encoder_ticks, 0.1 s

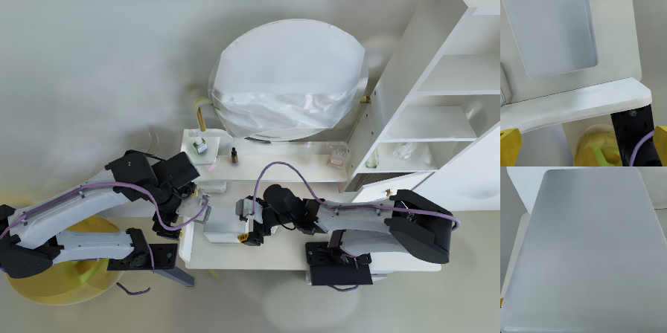R joints 64 67 18 12 -20 -13, 82 -9 88, 2 83 -56, 100 -3 -2, 85. L joints -60 64 64 -82 8 43, 72 142 190, -5 -19 -98, -97 23 0, 93. Camera -172 -37 878, 50 0 -87, -1 -100 -1
2776,2807,2251,2189,1817,1901,85,1368,2774,2778,1113,2138,2534,93

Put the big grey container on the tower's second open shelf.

2773,2778,2288,2160,1817,1906,64,1368,2774,2778,1113,2138,2534,94
